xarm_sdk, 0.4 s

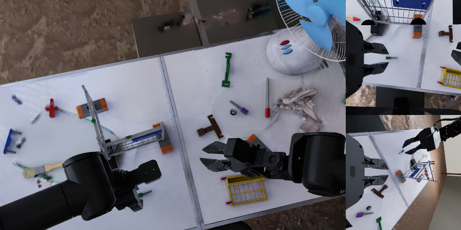R 340 -149 101, 42 52 -74, 81 -59 5, 22. L 310 80 34, 0 -12 -99, -100 -3 0, 31. Camera 150 21 1112, 32 -11 -94, -33 -94 0
right.set_servo_cartesian([340.3, -149.1, 101.5, 176.5, -41.9, 56.0])
right.set_gripper_position(174)
left.set_servo_cartesian([309.7, 80.1, 34.0, 179.9, -7.0, -88.1])
left.set_gripper_position(248)

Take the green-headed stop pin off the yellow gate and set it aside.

right.set_servo_cartesian([340.4, -149.1, 101.5, 176.6, -41.9, 56.0])
right.set_gripper_position(180)
left.set_servo_cartesian([310.1, 76.7, 23.2, 180.1, -7.1, -88.1])
left.set_gripper_position(252)
